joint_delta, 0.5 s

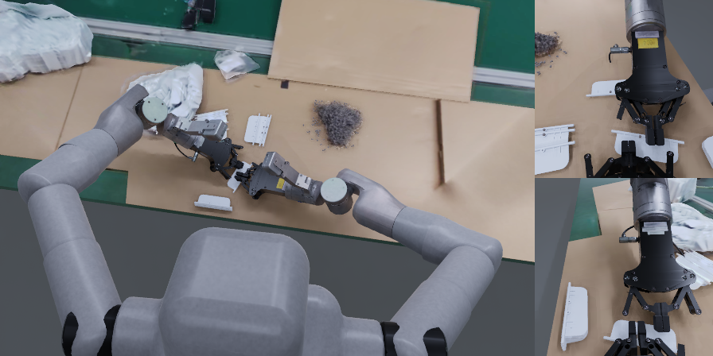R joints 50 35 -94 -85 51 -10 14, 395 66 20, 25 91 -33, 96 -27 0, 3. L joints -74 33 114 -54 -61 -24 -64, 429 73 13, -22 -80 -56, -96 27 0, 0. Camera -15 -25 1175, 34 2 -94, 7 -100 0

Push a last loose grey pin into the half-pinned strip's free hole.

R496495498509498496501498 L503497501506501496499500
